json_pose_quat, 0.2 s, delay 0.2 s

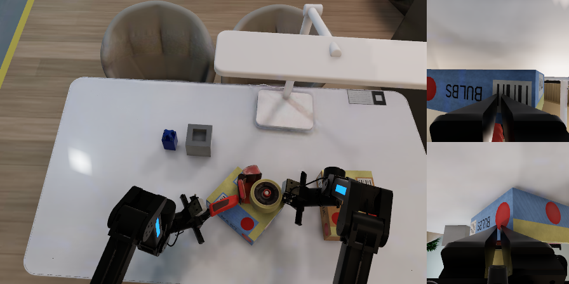R 444 -228 57, 17 75 -64, -98 21 -3, 0. L 398 -6 38, 38 -85 -35, 91 42 -3, 0. Camera 67 -26 1104, 49 2 -87, 3 -100 -1
{"right": {"position": [0.444, -0.228, 0.057], "rotation": [0.338, -0.574, 0.699, 0.260], "gripper": 0.000}, "left": {"position": [0.398, -0.006, 0.038], "rotation": [0.472, 0.435, 0.698, -0.317], "gripper": 0.000}}

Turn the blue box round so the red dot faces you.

{"right": {"position": [0.378, -0.215, 0.051], "rotation": [0.328, -0.577, 0.699, 0.268]}, "left": {"position": [0.451, -0.005, 0.038], "rotation": [0.482, 0.429, 0.700, -0.307]}}
